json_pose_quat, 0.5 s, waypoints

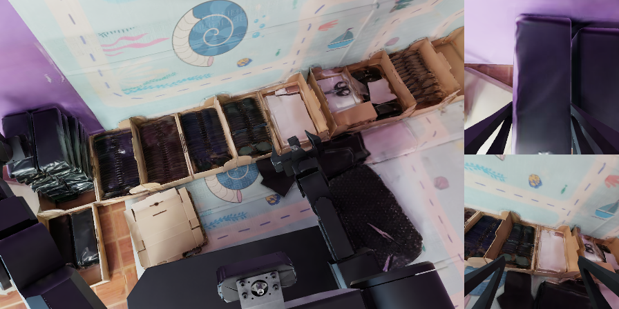R 435 -228 284, 92 1 -38, 12 -96 27, 99. L 603 552 277, 50 4 -86, 9 -100 0, 71. Camera 96 30 1182, 35 -9 -93, -24 -97 0
{"right": {"position": [0.435, -0.228, 0.284], "rotation": [0.079, 0.823, 0.124, 0.549], "gripper": 0.099}, "left": {"position": [0.603, 0.552, 0.277], "rotation": [0.010, -0.965, -0.044, -0.260], "gripper": 0.071}}

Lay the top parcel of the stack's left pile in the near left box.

{"left": {"position": [0.598, 0.551, 0.304], "rotation": [0.009, -0.965, -0.042, -0.257], "gripper": 0.030}}
